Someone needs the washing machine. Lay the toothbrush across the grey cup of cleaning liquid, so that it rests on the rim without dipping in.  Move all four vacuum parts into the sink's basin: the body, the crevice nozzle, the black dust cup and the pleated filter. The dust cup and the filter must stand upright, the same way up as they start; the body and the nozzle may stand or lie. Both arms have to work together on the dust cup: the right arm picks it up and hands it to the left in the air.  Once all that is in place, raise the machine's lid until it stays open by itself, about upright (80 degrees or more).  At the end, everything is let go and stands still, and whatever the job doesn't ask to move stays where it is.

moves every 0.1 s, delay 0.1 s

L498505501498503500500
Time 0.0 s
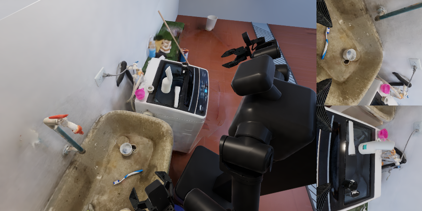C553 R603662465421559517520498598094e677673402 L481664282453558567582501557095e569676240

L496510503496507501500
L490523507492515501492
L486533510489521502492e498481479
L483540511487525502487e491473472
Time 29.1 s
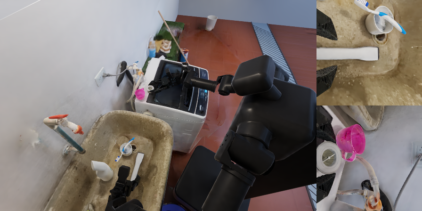C553 R478719457406530487485496599062e610677422 L459740302514579560597501477054e521649239

L499487489
L501495495
L500498498
hold
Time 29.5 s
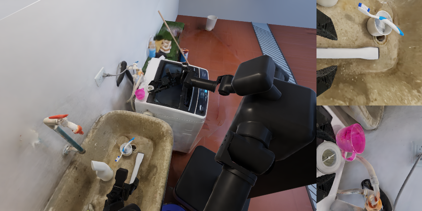C553 R477719458405530487486496599062e611677422 L458736298514579560597501476054e521644236

hold
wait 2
R502494500 L503496507499499500500
R504488501 L506492513499498499500
R509475499 L515484528497496499500
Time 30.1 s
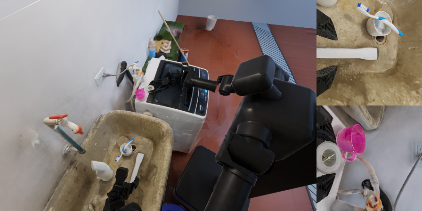C553 R478718457406531487486496599062e613677423 L459734299513579560597500478054e521641235

R513467498500499500490 L520479540495493500500
R522469482500497500490 L529473550495494499507
R529475469500495500490 L531472554495494499507
R534485456500494499490 L530469557495493499508
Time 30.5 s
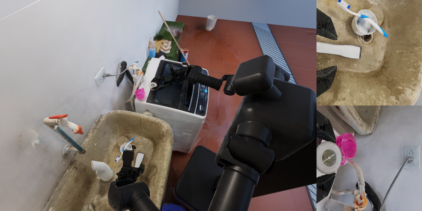C553 R485707453406531485483497598062e622679424 L466726315508583555599498490057e520631233

R536490452500494499490 L527464560496493500505
R536493448499493499490 L525462562497493501506
R537494449499493498490 L523461564497493501500e483559546
R533494455499494498490 L524461565497493501506e477558568
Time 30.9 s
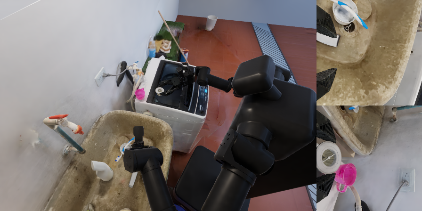C553 R498702433409533476474498597062e638681420 L478715336503588547600495503064e516641240

R530494459499494499490e528503485 L524460567498492501500
R521496472500496500490e518503487 L525460567498493501506
R512496482 L521461563494489502500e453459571
R505497493 L530456573491488501506e454450581
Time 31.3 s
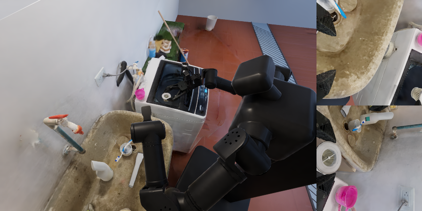C553 R509700418411534470467499595062e649681416 L487706356499589545599494512070e507651260

R502498498 L534450582490486501500e457443592
L534450586487483501506e464440602
R499498501 L532454585484481502500e474440609
R499498501 L531467582481481503506e488444612
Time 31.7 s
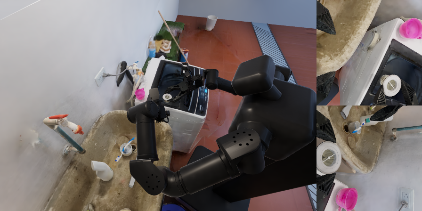C553 R510700417411534469467499594062e650681416 L499697380499590544597491521075e498642281

R499498501 L529479577482483504500e503450608
R499498501 L525491565488489504505e515463586
L519498553493492502500
L513500536496494501500
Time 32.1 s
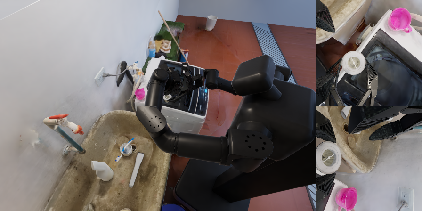C553 R509700417411534470467499595062e650681416 L512690409491596525591498542081e499627317

L509500523498497501500
L501500510e505485511
L500499503e501486504
L495498499
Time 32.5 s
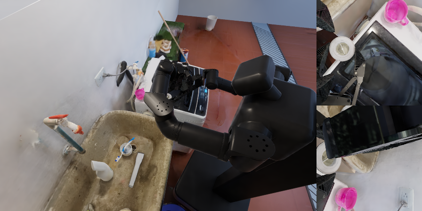C553 R509700417411533470467499595062e650681416 L516690417490597522589498546082e504623328

L498500499
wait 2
L498507501
L497514502499500500500
L497524503
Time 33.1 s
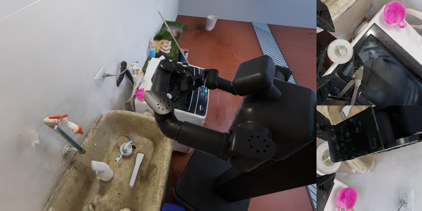C553 R509700417411533470467499595062e650681416 L514691417489597522589500546082e504622328

L497530505498500500500e507506511
L498527504e508505511
L497521503498500501500
L498511501499500500460
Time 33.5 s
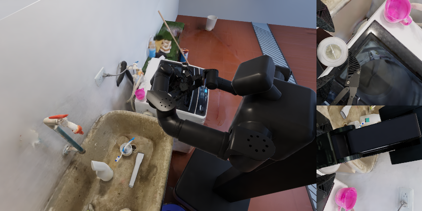C553 R509700417411533470467499595062e650681416 L513701419489597520589501546082e506624331

L501505499499500499460
L501501500499500500460
L501501500500500500460
L501501500500500500460
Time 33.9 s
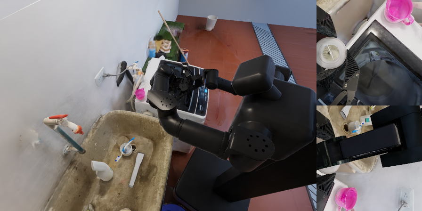C553 R509700417411534470467499595062e650681416 L512702419489597519589501546062e507625332

L501501500500500500460
hold
hold
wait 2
R500500500500499499523
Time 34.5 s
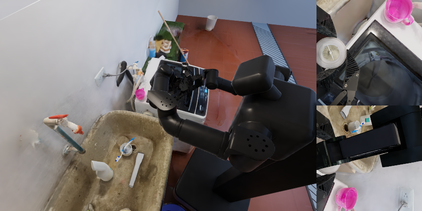C553 R509700417411534470467499595062e650681416 L512702419489597519589501546062e507625332

R500500500500499499523
R500500500500500500520
R501502500500500500510
R501502499
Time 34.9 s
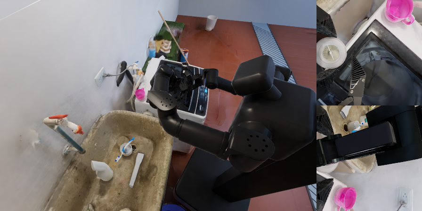C553 R509699417411533469467499594082e650681416 L513703419489597519589501546062e507625332

hold
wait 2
R507498502 L496499493
R513496505 L492500486500501500490
R529489511 L481500469
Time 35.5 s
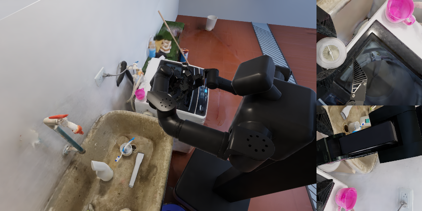C553 R511699418411534469467499594083e652680416 L512703418489597519589501546062e505625329

R542484515 L474499455501502500490
R550488527501502499500 L467503446
R552494536501503499500 L468507443501502499490
R545504547501504499500 L469518443501503499490e488517444
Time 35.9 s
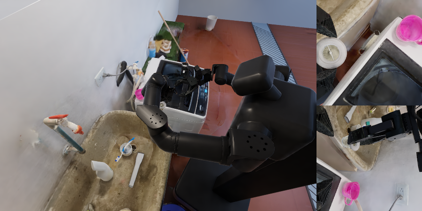C553 R527693426411533470468499595083e664675415 L500704399489597520590501543062e497626312

R538513554501506498500e517494490 L470526445e494521447
R533519559501507498500e508499492 L475537448500502498490
R529517559501507500500 L475541451
R528518560501507499500 L477545454501501499490
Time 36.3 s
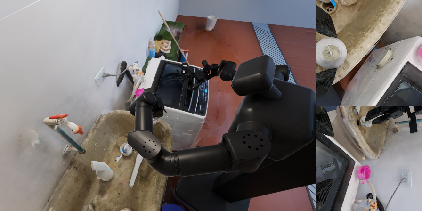C553 R542697447409535476474498596083e671672413 L487715378489597522592501540062e495633292

R527517559501507499500 L478547455501502499490
R527515560502507500500 L482547459
R527516560502507500500e489503508 L483545463500501499490e509519475
R527516560502507499496e486503510 L492541476e509519487
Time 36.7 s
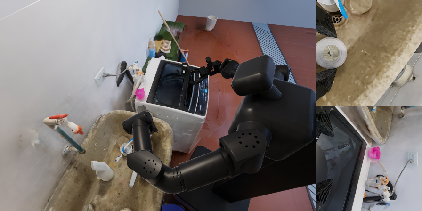C553 R554705470408536485482496598083e670671416 L477734361490597524593501537062e497639279

R525514560501508500500 L499536487
R525513560501507500495 L502526497
R526513561502507500500 L502521497
R522513558502507500500 L501511500
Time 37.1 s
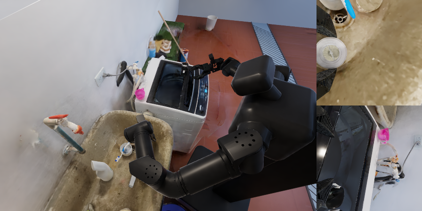C553 R565712494407537494492495599080e664671422 L475746356491597523593500537062e499644276

R518514553501506500500 L501504499
R503511538501504500500
R491507526501503500500
R483504512
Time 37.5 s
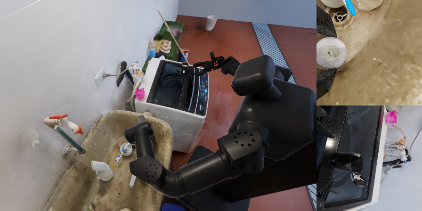C553 R571719511408538501499493600079e654669431 L475748356491597523593500537062e499645276

R482503505
R488501501
R495500500
hold
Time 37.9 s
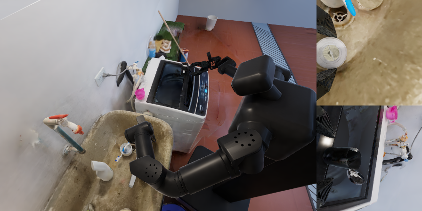C553 R566720513408538502499493600079e648669434 L475748356491597523593500537062e499645276

hold
hold
R493503499499503501500 L501501500500500500520
R486506498498507502500 L501501500500500500520
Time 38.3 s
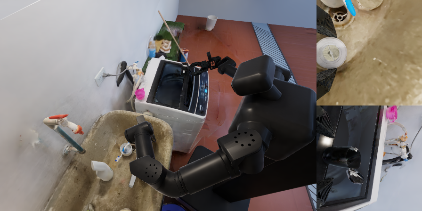C553 R565720514407538503500493600079e647669433 L476748356491597523593500537063e499645276

R477509496498505502500 L500500500500500500518
R472512497498503501500 L499499500500500500509
R473509500
R478505501
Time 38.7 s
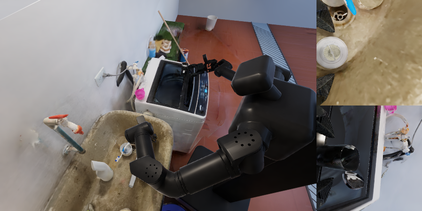C553 R558724513407537508507495600079e645672431 L476748356491597523593499537082e499645276

R488502502500500501460 L500494499
R495499501500500501460 L500489498
R499499500500500500460 L501476496
R499500499500500500460 L501465494
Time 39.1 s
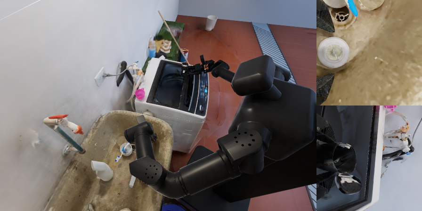C553 R553725514407536509507496600052e640672432 L477746355492597523593499537082e499644275

R499500500501500500460 L500459495
R500500500500500500460 L500459495
R500500500500500500460 L500470496
L498481498e501497494
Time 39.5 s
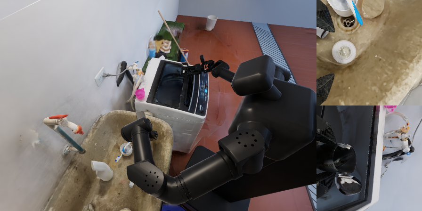C553 R552725514407536509507495600050e640672432 L478731352492597523593499537082e498639270

L500491499e501501498
L501497500
L502501499
hold
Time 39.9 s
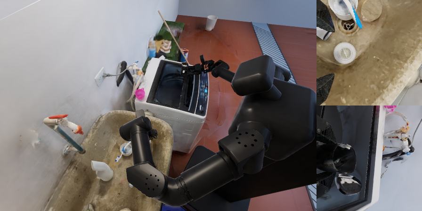C553 R552725514407536509507495600050e641672432 L477727352491597523593500537082e498638269

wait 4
R500493500 L503496506
R500486500 L506492511501500500500
R499476496 L514482527503501501500
R498471492 L520474538503501501500
R490476472500496500490 L526468549504502500500
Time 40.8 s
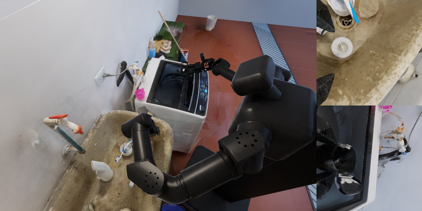C553 R551718513407536509508496600050e645673430 L482723358491597524593499537082e498638273

R483483456500494500490 L525466552505501501500
R478490445500493499490 L526465553505501501506
R477494440500492499490 L528466551504502500506
R475494438500492499490e507513477 L527466551504501500507
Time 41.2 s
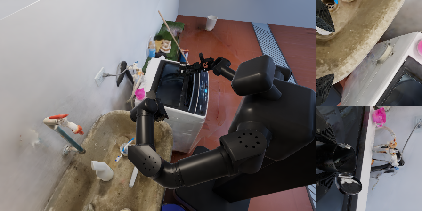C553 R544711496407537502500495600050e652676424 L494710378492595530594497535084e496637286

R475495439499492499490e503513478 L527466551504501501505
R473492439499492501490 L528466551504501501505e503495543
R474493440499493500490 L528466552504501501500e506494545
R474494438499493499490 L527468549504501500500
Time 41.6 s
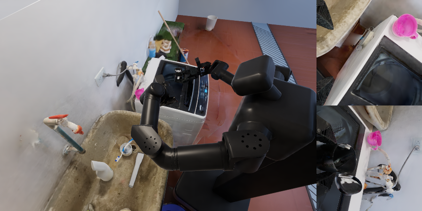C553 R533709472408538492489496599050e654680416 L505696398491593535594496534090e496634302

R474493439500492500490 L524469544504501500500
R474493439500492500490 L515478531
R475493439499493499490 L510486520
R474491439499492500490e487509487 L503494509
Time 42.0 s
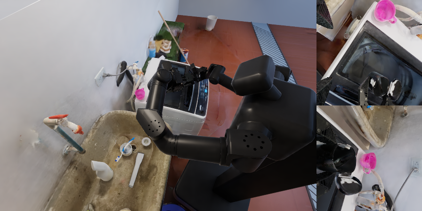C553 R523707448410539483480496598050e653682412 L514686414492592539594494533091e499630315

R473490440500492500490e483510488 L501498503
R474491444499493500490
R477490449499493501490 Le498493498
R484493465500495501490 Le498492498
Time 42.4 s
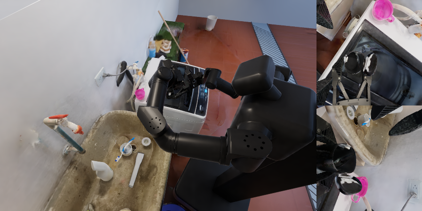C553 R513705425412540473470497595050e647685408 L515685415492592539594494533091e499629317

R489494478
R495497491
R498498496
hold
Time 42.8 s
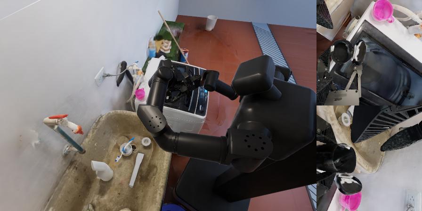C553 R509703417413539471467497594050e645686407 L515685415492592539594495533091e499628316

hold
hold
hold
hold
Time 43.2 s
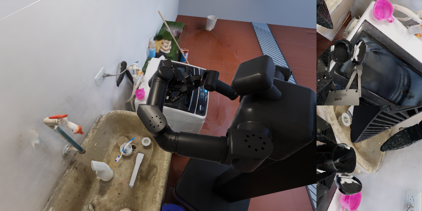C553 R509703417413539471467497594050e645686407 L515685415492592539594494533091e499628316

L499506502502498497500
L498512504503496494500
L497524507502496494500
L497531512502496495500
L500528511501497496500
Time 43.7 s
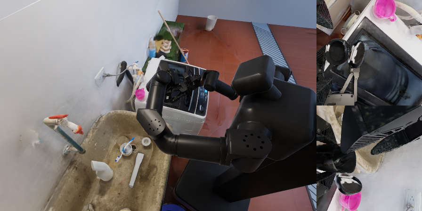C553 R509703417413539471467497594050e645686407 L513691418496591542592487537091e499631315

L502523508
L501512505499500500460
L501506501499500500460
L501501500500500500460
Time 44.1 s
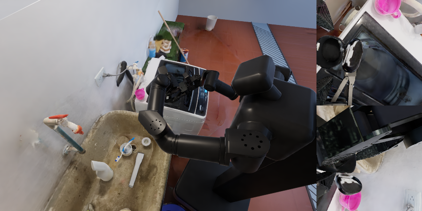C553 R509703417413539471467497594050e645686407 L514698421497591542591485538080e501635317

L500501500500500500460
R500498498 L502501500500501499460
R500498498 L502501500500501499460
R500498498 L502500500500500500460
